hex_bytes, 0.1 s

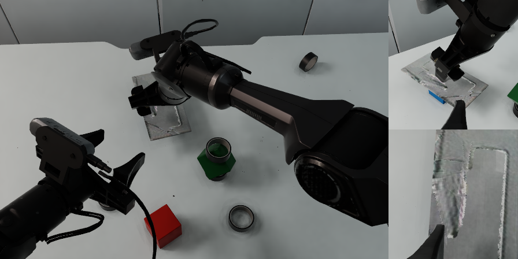R -46 563 472, -11 87 48, 94 -7 34, 98. L -117 472 290, 51 33 79, 84 1 -54, 71. Camera 667, 0 82 57, 100 0 0

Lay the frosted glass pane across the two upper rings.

8047F58137FB80282201F800800800800800800464
